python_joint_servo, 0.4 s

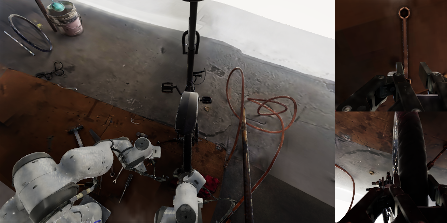R joints 2 -16 24 -158 -3 181 4, 482 -84 322, 59 18 -79, -40 91 -9, 44. L joints -8 12 -9 -143 6 156 -7, 451 165 124, 2 1 -100, 28 96 1, 31. Camera 280 -76 1227, 44 25 -86, 49 -87 0
right.servo_j([0.032, -0.272, 0.425, -2.750, -0.051, 3.165, 0.064])
right.gripper.move(0.044)
left.servo_j([-0.132, 0.216, -0.155, -2.502, 0.109, 2.723, -0.129])
left.gripper.move(0.031)

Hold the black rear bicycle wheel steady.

right.servo_j([0.021, -0.273, 0.430, -2.751, -0.052, 3.164, 0.069])
right.gripper.move(0.003)
left.servo_j([-0.134, 0.334, -0.131, -2.491, 0.122, 2.821, -0.186])
left.gripper.move(0.030)
